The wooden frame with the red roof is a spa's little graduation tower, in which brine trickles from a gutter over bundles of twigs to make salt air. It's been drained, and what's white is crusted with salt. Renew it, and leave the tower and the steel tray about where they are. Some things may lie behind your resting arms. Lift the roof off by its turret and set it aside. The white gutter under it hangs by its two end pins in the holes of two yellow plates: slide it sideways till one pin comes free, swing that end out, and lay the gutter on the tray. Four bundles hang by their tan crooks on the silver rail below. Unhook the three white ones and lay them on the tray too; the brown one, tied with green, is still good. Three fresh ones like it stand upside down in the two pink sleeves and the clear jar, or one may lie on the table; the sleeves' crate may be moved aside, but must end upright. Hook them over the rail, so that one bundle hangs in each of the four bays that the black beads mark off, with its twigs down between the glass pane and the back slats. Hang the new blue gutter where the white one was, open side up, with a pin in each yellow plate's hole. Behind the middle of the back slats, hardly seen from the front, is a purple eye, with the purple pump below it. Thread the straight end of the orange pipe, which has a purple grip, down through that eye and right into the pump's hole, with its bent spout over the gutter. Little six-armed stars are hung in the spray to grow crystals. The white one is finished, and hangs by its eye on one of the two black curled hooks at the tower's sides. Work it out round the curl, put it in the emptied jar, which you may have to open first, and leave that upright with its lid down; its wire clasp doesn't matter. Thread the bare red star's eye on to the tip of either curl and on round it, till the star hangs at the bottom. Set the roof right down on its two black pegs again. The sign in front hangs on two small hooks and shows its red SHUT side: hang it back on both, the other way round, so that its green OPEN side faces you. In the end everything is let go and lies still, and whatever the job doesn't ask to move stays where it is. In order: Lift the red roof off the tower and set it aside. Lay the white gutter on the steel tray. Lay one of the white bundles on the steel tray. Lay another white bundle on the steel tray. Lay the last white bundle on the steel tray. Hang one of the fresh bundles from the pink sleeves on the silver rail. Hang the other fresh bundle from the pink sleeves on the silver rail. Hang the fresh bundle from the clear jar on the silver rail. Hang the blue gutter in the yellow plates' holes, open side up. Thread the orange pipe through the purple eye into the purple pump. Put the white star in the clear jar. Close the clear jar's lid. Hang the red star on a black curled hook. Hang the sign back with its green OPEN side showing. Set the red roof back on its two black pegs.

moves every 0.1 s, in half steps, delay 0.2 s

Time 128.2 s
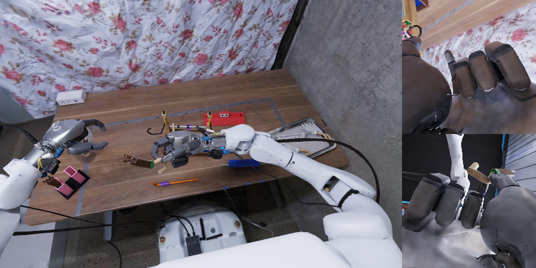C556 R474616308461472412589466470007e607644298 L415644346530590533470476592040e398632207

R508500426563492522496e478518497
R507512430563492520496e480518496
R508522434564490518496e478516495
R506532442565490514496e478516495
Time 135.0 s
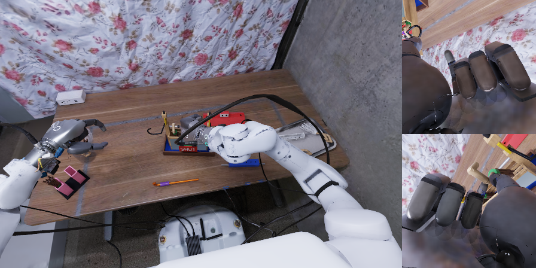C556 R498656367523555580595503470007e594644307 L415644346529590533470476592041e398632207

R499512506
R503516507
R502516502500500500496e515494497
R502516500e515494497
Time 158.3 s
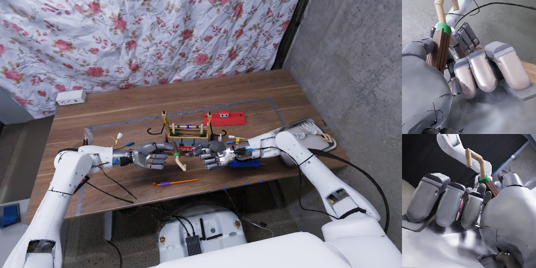C556 R492647337428443459555418518028e609647290 L478651339583456466550586509013e402642249

R488460520539494492500
R488462518539494492500
R489464514539494492500
R491466512539494492500
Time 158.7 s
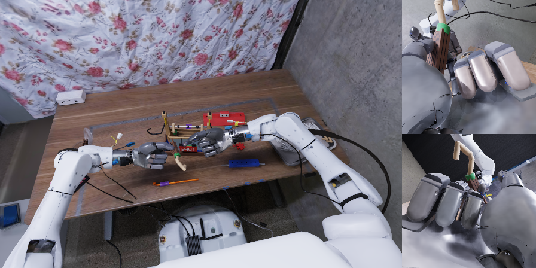C556 R490642342427462444548412497028e610640298 L478651339583456466550586509013e402642249

R492470510539492492500
R490472508539492492500
R490472506539494492500
R491474504539494492500
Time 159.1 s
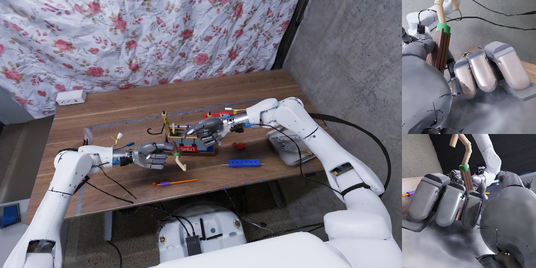C556 R488637345427483433543413475028e610635304 L478651339583456466550586509013e402642249

R491478504539492492500
R491480502537492492500
R492480500537494492500
R492482498539494492500
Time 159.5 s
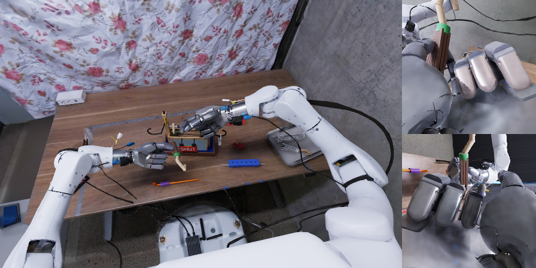C556 R487634347430506429539420454028e611629308 L478651339583456466550586509013e402642249

R492484498539492492500
R492486498539492490500
R493486496537494490500
R493484496537494492500
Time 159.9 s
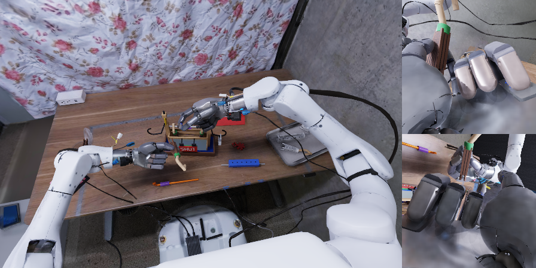C556 R485631348433530432536432436028e612624311 L478651339583456466550586509013e402642249

R493486496539492492500
R493490496539492492500
R491490494537492492500
R493492492537494492500
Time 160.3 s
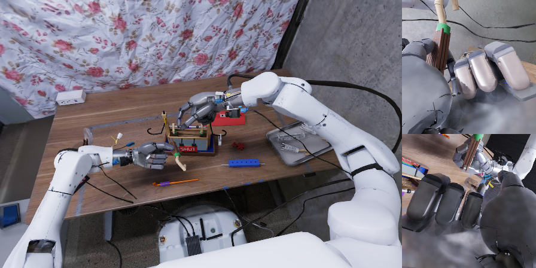C556 R484629349439551440535449421028e613619313 L478651339583456466550586509013e402642249

R493492492537494492500
R493492492537492490500
R491492492537492490500
R492492490539492492500
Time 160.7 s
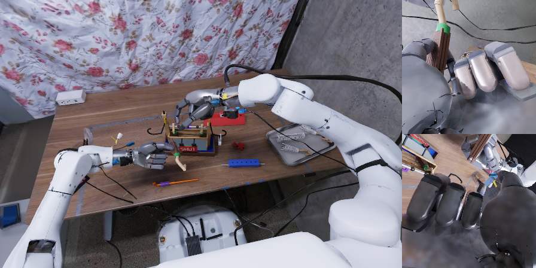C556 R483628349445569454535469411028e614615314 L478651339583456466550586509013e402642249

R492496488537492492500
R494498489537494492500
R494496490537494490500
R494498489535492489500
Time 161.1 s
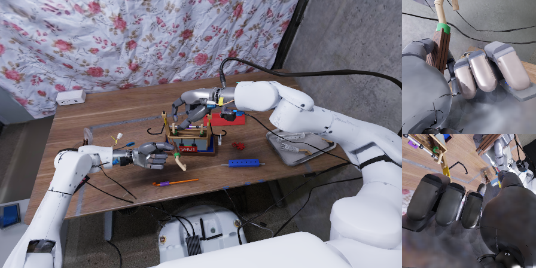C556 R482627349451583473537492407028e614611315 L478651339583456466550586509013e402642249

R492498488535492489500e497492505
R495500487535492489500e497494505
R492502482535492491500
R493502484535492491500
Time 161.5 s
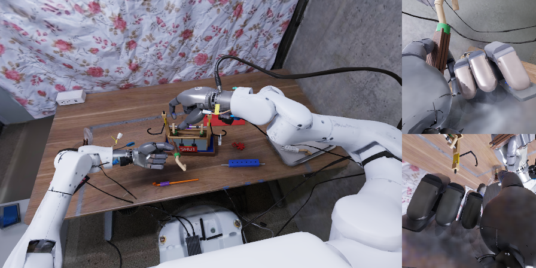C556 R481625349458590495541514410028e614608316 L478651339583456466550586509013e402642249

R495504487533492489500
R494506489533494489500
R495506487533494489500
R494508482533492489500
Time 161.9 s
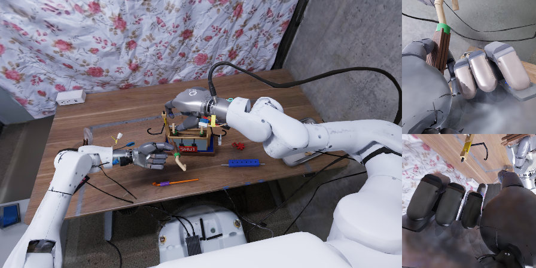C556 R480624349463591519545536418028e613607318 L478651339583456466550586509013e402642249

R494508482533492489500
R495514485516494493500
R497516485e498512500
R499502496e498510498
